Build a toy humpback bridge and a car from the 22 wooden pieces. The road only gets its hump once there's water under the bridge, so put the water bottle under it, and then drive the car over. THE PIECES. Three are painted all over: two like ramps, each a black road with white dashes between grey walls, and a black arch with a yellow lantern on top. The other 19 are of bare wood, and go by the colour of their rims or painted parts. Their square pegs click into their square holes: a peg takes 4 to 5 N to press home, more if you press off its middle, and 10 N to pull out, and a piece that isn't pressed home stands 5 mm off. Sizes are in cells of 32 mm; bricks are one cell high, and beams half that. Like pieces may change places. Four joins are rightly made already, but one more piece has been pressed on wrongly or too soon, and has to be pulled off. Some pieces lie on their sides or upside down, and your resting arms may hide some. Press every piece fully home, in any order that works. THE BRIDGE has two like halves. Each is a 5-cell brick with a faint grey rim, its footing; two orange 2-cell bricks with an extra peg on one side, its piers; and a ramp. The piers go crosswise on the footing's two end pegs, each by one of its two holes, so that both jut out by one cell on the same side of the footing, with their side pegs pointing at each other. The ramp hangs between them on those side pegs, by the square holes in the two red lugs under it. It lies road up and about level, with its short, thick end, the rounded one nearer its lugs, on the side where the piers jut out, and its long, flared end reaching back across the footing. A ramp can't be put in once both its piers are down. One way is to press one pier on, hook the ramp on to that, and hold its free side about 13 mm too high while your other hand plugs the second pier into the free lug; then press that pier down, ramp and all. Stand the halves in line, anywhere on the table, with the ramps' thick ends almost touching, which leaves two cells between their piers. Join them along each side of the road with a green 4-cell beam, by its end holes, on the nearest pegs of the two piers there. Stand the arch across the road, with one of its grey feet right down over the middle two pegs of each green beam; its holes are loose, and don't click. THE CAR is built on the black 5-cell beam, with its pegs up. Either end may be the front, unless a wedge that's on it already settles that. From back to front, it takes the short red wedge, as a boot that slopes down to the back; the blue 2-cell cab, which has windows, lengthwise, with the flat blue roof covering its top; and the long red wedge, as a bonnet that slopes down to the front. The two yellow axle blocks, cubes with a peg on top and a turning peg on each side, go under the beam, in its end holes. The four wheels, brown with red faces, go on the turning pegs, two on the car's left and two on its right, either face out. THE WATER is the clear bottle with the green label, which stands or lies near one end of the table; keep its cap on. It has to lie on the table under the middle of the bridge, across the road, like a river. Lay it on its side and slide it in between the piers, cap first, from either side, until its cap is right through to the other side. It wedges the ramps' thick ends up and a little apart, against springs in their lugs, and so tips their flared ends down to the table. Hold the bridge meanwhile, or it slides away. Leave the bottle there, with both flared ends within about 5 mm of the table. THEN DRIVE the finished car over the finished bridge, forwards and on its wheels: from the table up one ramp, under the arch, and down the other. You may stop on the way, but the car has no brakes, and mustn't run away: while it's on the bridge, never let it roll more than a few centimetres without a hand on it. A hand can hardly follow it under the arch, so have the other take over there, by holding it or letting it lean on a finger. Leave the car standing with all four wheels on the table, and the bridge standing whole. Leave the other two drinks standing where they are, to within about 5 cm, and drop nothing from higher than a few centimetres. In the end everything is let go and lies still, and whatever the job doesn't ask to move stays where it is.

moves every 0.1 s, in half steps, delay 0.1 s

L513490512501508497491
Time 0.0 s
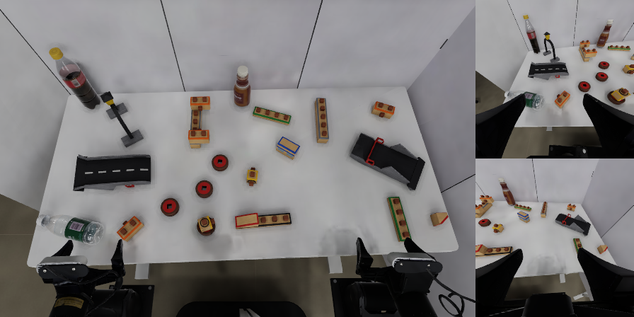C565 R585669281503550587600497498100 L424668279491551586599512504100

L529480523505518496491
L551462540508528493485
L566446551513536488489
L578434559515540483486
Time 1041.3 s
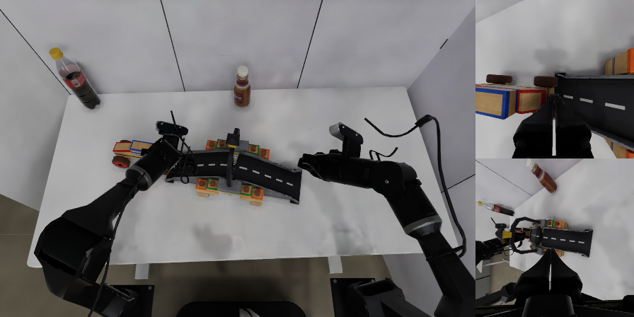C565 R541663325445571545579562498000 L452699347483590540596524487000

L464498506
L463496504
L463494504
L473494502
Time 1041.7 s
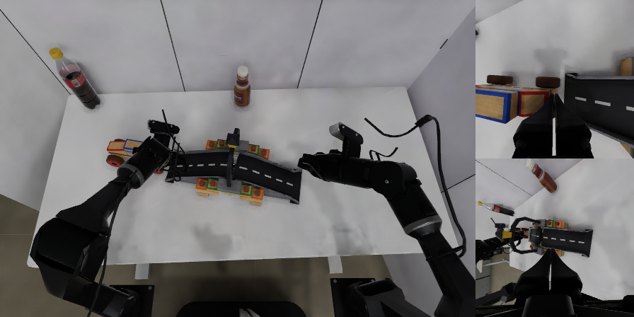C565 R541663325445571545579562498000 L445700348483590540596524486000

L481494501
L493494499
L499494498
L513486495
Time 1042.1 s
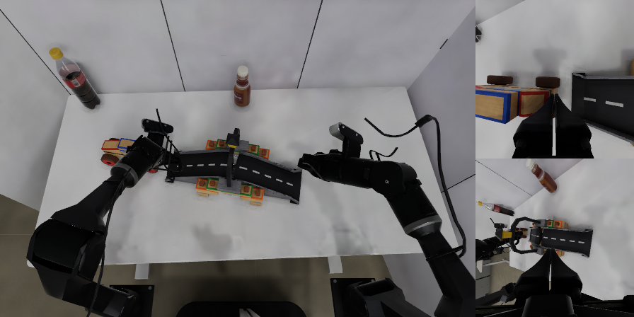C565 R541663325445571545579562498000 L442700349483590540596524486000

L523478493
L529472492
L534468493
L530450488
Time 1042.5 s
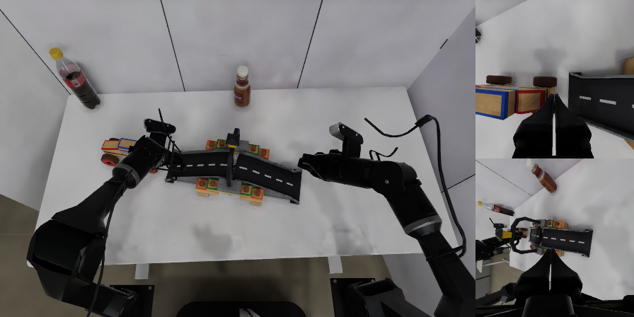C565 R541663325445571545579562498000 L444699348483590540596524485000

L522434480
L518424475
L517422474
L517424474
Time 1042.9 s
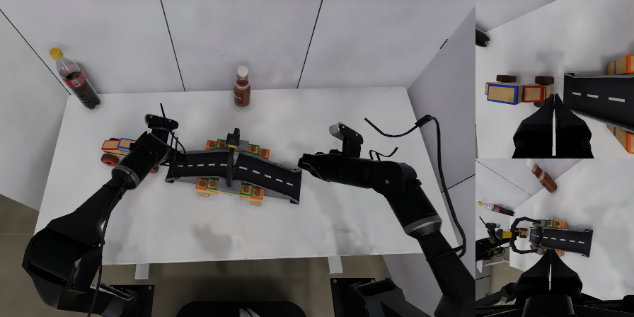C565 R541663325445571545579562498000 L447690346483590540596524486000

L517426474
L513448479
L509470485
L507484491
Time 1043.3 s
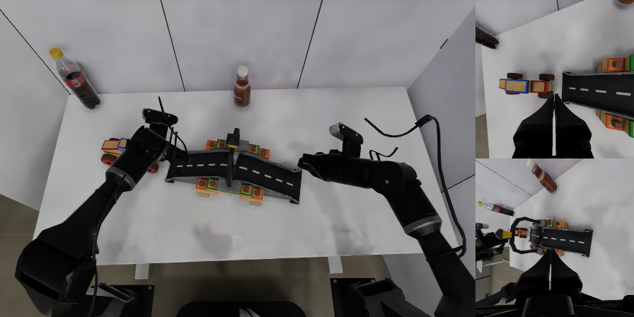C565 R541663325445571545579562498000 L449680343483590540596524487000

L506488493
L505490496
L503492497
L503492497
